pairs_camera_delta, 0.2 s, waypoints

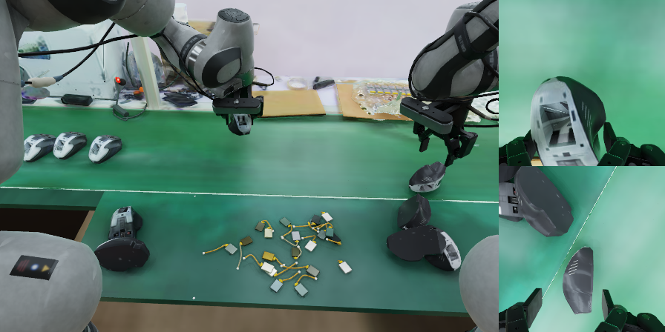R 468 -25 793, 15 76 63, -44 -52 73, 70. L -29 -136 974, 1 54 84, -100 -1 2, 72. Camera 647, 0 -73 -68

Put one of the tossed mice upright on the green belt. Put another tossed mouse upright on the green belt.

R: position x=+0 y=+0 z=-1 rotation rx=-0.2 ry=+0.1 rz=+0.2 grip=+1 | L: position x=+15 y=+13 z=+46 rotation rx=+0.8 ry=+4.4 rz=+4.5 grip=-40
